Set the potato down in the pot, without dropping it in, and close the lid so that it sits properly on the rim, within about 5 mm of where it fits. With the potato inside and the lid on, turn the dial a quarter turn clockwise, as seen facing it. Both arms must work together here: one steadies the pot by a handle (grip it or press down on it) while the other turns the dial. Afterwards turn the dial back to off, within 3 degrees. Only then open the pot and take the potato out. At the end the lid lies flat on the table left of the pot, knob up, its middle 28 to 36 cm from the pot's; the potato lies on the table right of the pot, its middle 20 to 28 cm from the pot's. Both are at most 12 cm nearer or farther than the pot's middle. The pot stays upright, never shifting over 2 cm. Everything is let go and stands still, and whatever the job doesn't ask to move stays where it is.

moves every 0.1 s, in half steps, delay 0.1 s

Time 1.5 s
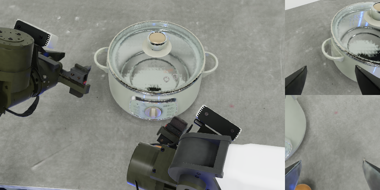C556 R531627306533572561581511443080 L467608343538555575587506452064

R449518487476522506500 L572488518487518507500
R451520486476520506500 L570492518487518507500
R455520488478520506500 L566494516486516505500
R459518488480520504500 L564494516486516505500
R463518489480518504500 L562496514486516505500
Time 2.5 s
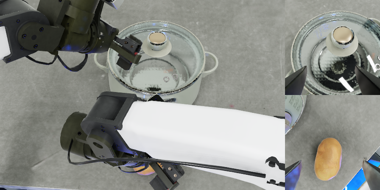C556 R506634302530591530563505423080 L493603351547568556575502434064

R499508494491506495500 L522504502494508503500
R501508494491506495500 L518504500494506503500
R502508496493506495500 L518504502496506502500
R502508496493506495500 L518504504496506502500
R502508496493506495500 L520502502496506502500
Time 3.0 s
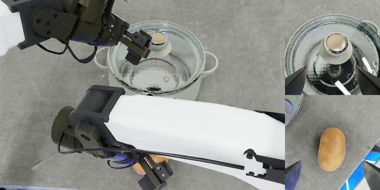C556 R502635302528593525559503420080 L497602353549570552573501431064

R501508494491506495500 L520502502496506502500
R504508496493504493500 L516504501496504502500
R510508495495502492500 L510506499
R514506497497502492500 L506506499
R514504497497502492500 L506506499
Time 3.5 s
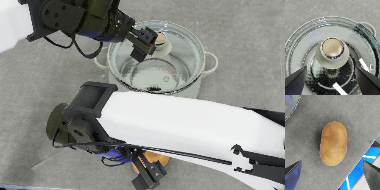C556 R500636301527594521558502418080 L500601353549571550571500430064

R514504497497502492500 L506506499
R514504497497502492500 L504504500
R516506497497502490500
R512504497499500492500
R506502499
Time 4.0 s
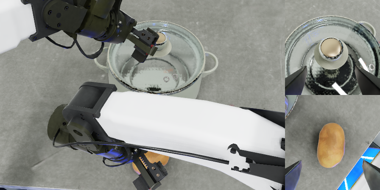C556 R501636301530593520557499418080 L500602353549572549571500430064

hold
hold
hold
hold
hold
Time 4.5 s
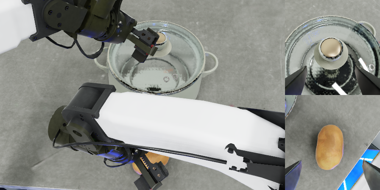C556 R501636301531593520557499418080 L500602353549572549571500429064

hold
R505518506500512500500 L511512509
R507536511500522500500 L520524520
R509550515500522502500 L526530526
R507548513498516504500 L526526526
R503532506498510504500 L518512518
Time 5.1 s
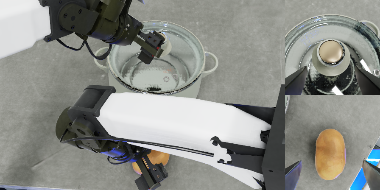C556 R504643303535592518548498413080 L504607356548573548571500429064

R500526504498504504500 L515512515
R502526502 L515512515
R504526504 L515514515
R500520504 L511508509
R500516502 L509504509
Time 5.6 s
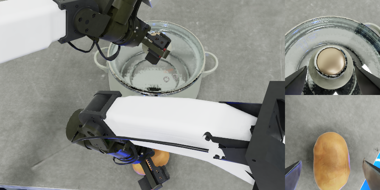C556 R505649304535592516545499411080 L507611359548573548571500429064

R500516502 L509506509
R502516502 L509510509
R502516502 L509510509
R502518502 L511508509
R498512502 L507504507
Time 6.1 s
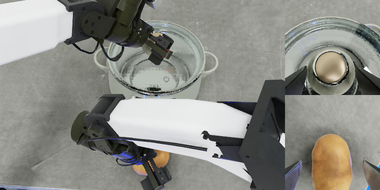C556 R507652305534593516545499411080 L508613361549573549571500429064

R498506502 L504500504
L502498502
hold
hold
hold
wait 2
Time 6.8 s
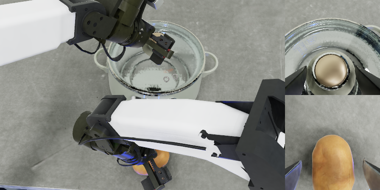C556 R507653305534593516546499411080 L509614362549572549571500429064

hold
R498500498500500500460 L500500500500500500460
R498500498500500500460 L500500500500500500460
R498500500500500500460 L500500500500500500460
R500500500500500500460 L500500500500500500460
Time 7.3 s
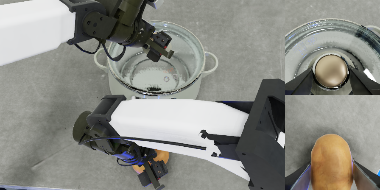C556 R506653305533593516546499411051 L509614362549572549571500430045

R500500500500500500460 L500500500500500500460
R500500500500500500460 L500500500500500500460
R500480496 L502490502
R499460494 L504480504
R503432490 L504458504
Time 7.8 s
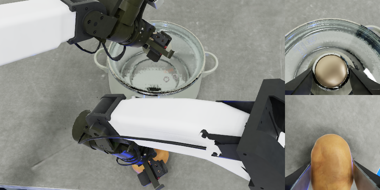C556 R506652305533593516546499411051 L509614362548573549571500430045

R505416488 L507438505
R507424487 L507430505504500496490
R507438487 L509428509507500491490
R507466491 L507446509509500491490
R505484493 L507462509507500493490
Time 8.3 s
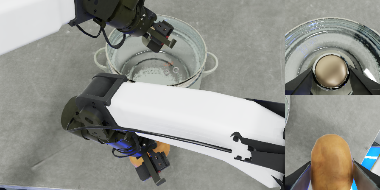C556 R506637303533593516546499411051 L509607361546576546571500429045

R506494497 L507468509507500493490
R504494498 L509466511509500491490
R504496498 L509464511509500491490
R502496500 L511464511509500491490
R502496500 L509468509509500491490
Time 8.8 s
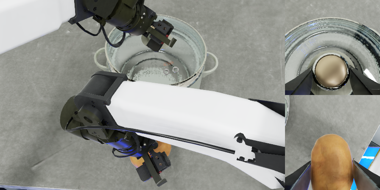C556 R506636303533593516546498411051 L509606361546576546571500429045

L507478507505500493490
L502488502
L500494500
hold
hold
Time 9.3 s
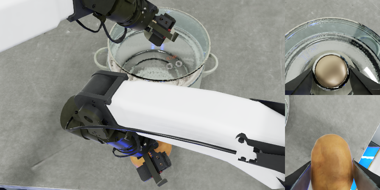C556 R506635303533593516546499411051 L510603363548573548570500429045

R500492504500496500490 L474498500
R501486508500494500490 L448498499
R501476514500488500490 L428500501
R502470518500484500490 L426502505
R504464522502482498490 L430502500
R504464524502480498490 L434502498
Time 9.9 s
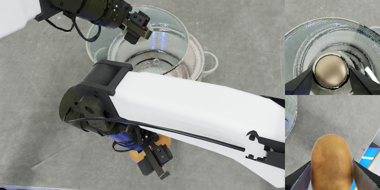C556 R506631304531593517551499414051 L496602363548573549572500430045

R506464524502480498490 L433502496
R504464524502480498490 L432502498
R504464524502480498490 L431502496
R504464524502480496490 L431504494
R504464524502480498490 L435508492
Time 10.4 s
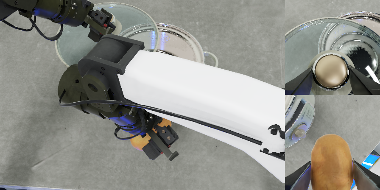C556 R506622309528594521563499422051 L479601363548572550572500431045

R504466526504480498490 L439508492
R504472526504480498490 L447508491
R503476528504482498490 L453506490
R504478542502476498490 L463508491496506498490
R503480556502470498490 L471508491496506498490
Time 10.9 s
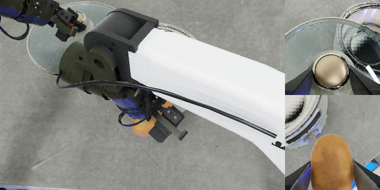C556 R506615314525594525573499432051 L464600363547572550572501431045

R505488572502466498490 L479508490496506498490
R499498580504464498490 L483508490496504496490
R498504585504464498490 L487508489496504496490
R496504585504464498490 L487508489496504496490
R498504585504462500490 L491508491496506496490
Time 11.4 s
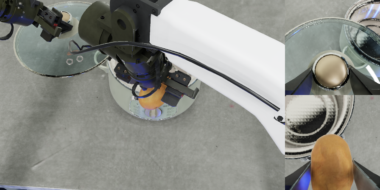C556 R508613329519594530587498450051 L457600363547572551573501431045

R498504585502462500490 L493508491496506496490
R494504585502462502490 L493508491496506496490
R494508585502462502490 L493506489494506497490
R493520581502462502490 L495506488494506497490
R491530577504462502490 L495506490496504496490
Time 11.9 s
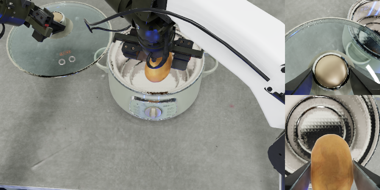C556 R509614347511594533597498475051 L453600363547572550572501431045

R490544569504462502490 L495502492497504494490
R490550565504462502490 L495502492497506494490
R490552561504464504490 L495506492495506494490
R489550557504466504490 L495508490496506496490
R488550547506476503490 L501508490494506497490
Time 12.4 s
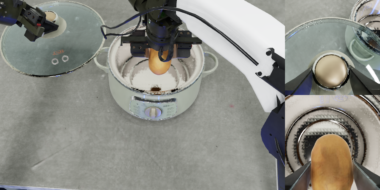C556 R510624359502594534600498501051 L450600363547572551572502431045

R487550537506484503490 L507506489493506495490
R486534527506490503490 L511506489495506494490
R488528521504494504490 L511504493495504494490
R490526519506498503490 L509504493495504494490
R491530517504498504490 L509504493495504494490
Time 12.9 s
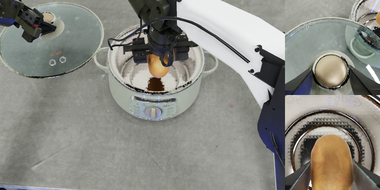C556 R510633363499594534599498511051 L449600362547573550572501431045

R491522517504498504490 L509504493496504496490
R491518517504500504490 L506506495
R491518515506500503490 L504504498
R491520513504498504490
R491518515506498503490
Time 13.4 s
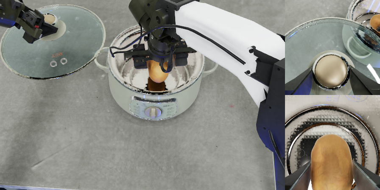C556 R510638363499594533599498511051 L450601362549573548571499430045

R490516517506498503490
R491512515504500504490
R491506515504500504490
R491504515504500504490
R491504515504498504490
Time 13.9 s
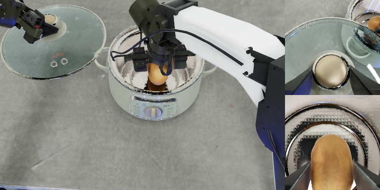C556 R510640363498594534599498511051 L450601362549573548571498429045

R491504515504498504490
R493502515506500503490
R495502511
R497500506
hold
hold
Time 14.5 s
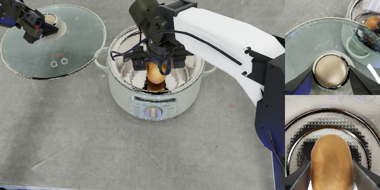C556 R509640365497593536599499511051 L450601362549573548571498429045

hold
R500500500500500500525 L502500500
R500500500500500500525 L508500499
R502484496500500500521 L512500499
R501468492 L514500501
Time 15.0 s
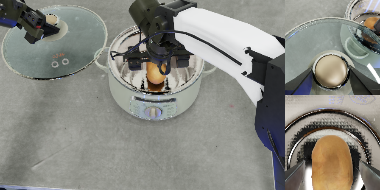C556 R508640365497593536599499511073 L451601361550573547570498429045

R502444482 L512500503
R504426476 L511500505504496500490
R504418474 L507502505
R505424465506502499500 L507502505
R506430455516504499500 L508500503
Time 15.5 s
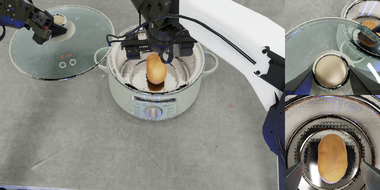C556 R508626362496593538599499511074 L455601361551572547570498428045

R503442462518504498500 L508500503
R500454460522504500500 L508500503
R501464450526506502500 L511502505
R500468438530506501500 L524502504
R492472436533506505500 L539504505
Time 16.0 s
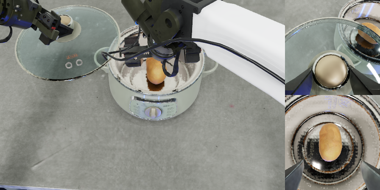C556 R509616351498586552599496510074 L459601361551572547570498428045

R496480438530506503500 L555504505
R498482438530508503500 L561502508504496500490
R498480436532508503500 L563500510506494499490
R500480436533508505500 L563498512506494499490
R500482436531508505500 L562498514506494499490
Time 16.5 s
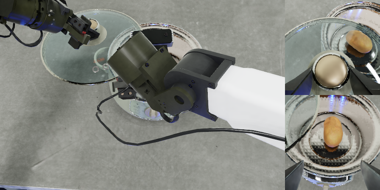C556 R507613334499571570600494507074 L474603360552572546568497427045

R500482436531508505500 L562498514508492499490
R503504445534508503500 L562498514508492499490
R504526457537508505500 L562496514508492499490
R504542478535508505500 L558494517508492499490
R503542492531508507500 L554494517508492499490
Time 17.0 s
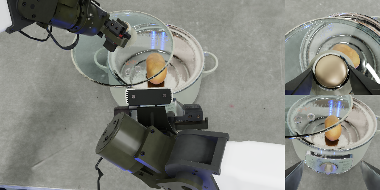C556 R507616321501552586600493503074 L490604360553571547568498427045

R502542500527506506500 L548496518508492499490
R500540500522504504500 L542496516506492501490
R498522500516504505500 L526494516506492501490
R500516500514504505500 L519494514506492501490
R502518500514502503500 L516496517508492501490
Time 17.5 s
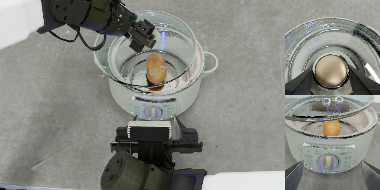C556 R507625320503537593600496498074 L502604360554570547568498427045

R502522498512502501500 L517496514508492501490
R500512498508502501500 L513494515506492499490
R502508498506502501500 L510490517508492499490
R504510500506500499500 L508492517508492499490
R504514498508500499500 L509492515508492501490
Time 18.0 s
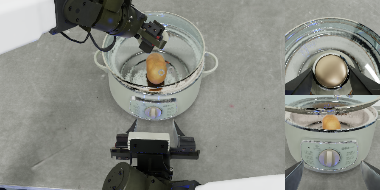C556 R507630320504530595600497497074 L506605360553570547568498427045

R502512498508502499500 L511492515506492501490
R502512498508502499500 L509492515506492501490
R502508500 L501494516506492501490
L495498514506492501490
L493496515506492501490
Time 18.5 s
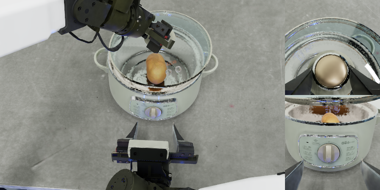C556 R507633320504525597600497496074 L510605360554570547568497427045

R504500498 L493496515506492501490
R504500498 L493494515506492501490
L493494515506492501490
L495496512506494501490
L497496508
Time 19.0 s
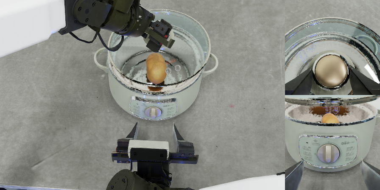C556 R507633320505525597600497496074 L509605361552569550570499428045

hold
hold
hold
L498512500
L498522500
L498528498
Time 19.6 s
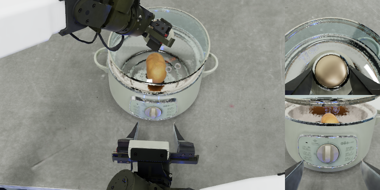C556 R507633320505525597600497496074 L509605362552568551570500429045

L498526498
L498522500
L498518502
L496510498
L491502495
